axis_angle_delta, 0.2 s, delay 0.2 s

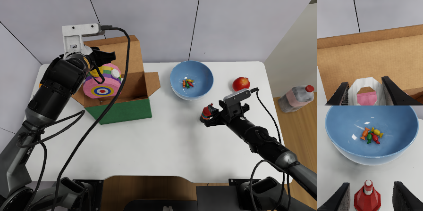R 294 -194 189, 74 29 -60, 37 -93 1, 41. L 387 219 391, 77 9 -63, 12 -99 0, 31. Camera 1 -3 862, 41 3 -91, 0 -100 -4

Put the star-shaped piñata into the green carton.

right gripper: 4.2
left position: 0.1 0.3 -5.3; rotation: -0.04 1.00 0.08 4.4; gripper: 0.0
